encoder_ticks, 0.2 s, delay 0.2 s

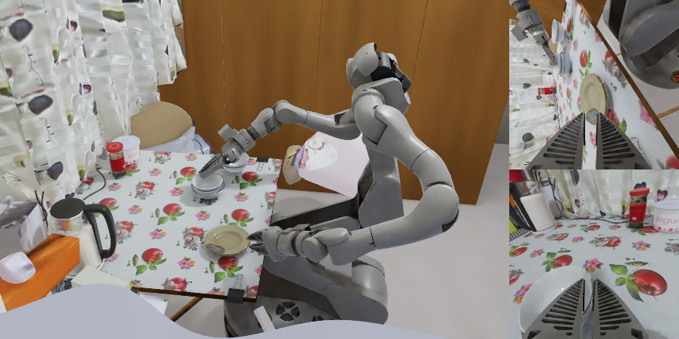R joints -78 -18 -2 -121 22 -55 14, 578 -105 61, 73 45 -52, 41 -89 -20, 16. L joints 143 46 -47 -118 46 -42 -4, 326 305 100, 65 -54 -54, -41 35 -84, 20. Camera 147 1563 1251, 11 -82 -56, -99 -13 0
1161,1848,2020,668,2301,1421,2203,16,3680,2577,1514,700,2572,1571,1998,20

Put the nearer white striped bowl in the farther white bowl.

1194,1831,2063,611,2334,1323,2220,30,3680,2577,1514,700,2572,1571,1998,21
